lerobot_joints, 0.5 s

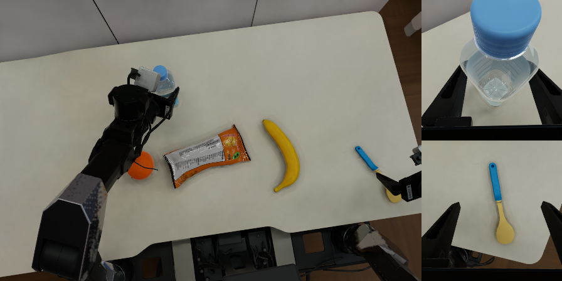R joints -46 73 -55 54 26 -56, 171 -399 121, 53 12 -84, 27 -96 3, 97. L joints -23 114 -67 -14 -7 3, 453 120 109, 73 -43 -53, -50 -87 1, 67. Camera 152 45 840, 20 -3 -98, -14 -99 0
{"right_j1.pos": -46.4, "right_j2.pos": 72.6, "right_j3.pos": -54.7, "right_j4.pos": 54.0, "right_j5.pos": 26.1, "right_j6.pos": -56.4, "right_grip.pos": 99, "left_j1.pos": -23.2, "left_j2.pos": 114.5, "left_j3.pos": -66.9, "left_j4.pos": -13.8, "left_j5.pos": -6.7, "left_j6.pos": 3.2, "left_grip.pos": 68}

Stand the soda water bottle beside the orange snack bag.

{"right_j1.pos": -46.4, "right_j2.pos": 72.6, "right_j3.pos": -54.7, "right_j4.pos": 54.0, "right_j5.pos": 26.1, "right_j6.pos": -56.4, "right_grip.pos": 100, "left_j1.pos": -23.4, "left_j2.pos": 112.7, "left_j3.pos": -67.1, "left_j4.pos": -15.4, "left_j5.pos": -6.7, "left_j6.pos": 3.0, "left_grip.pos": 27}
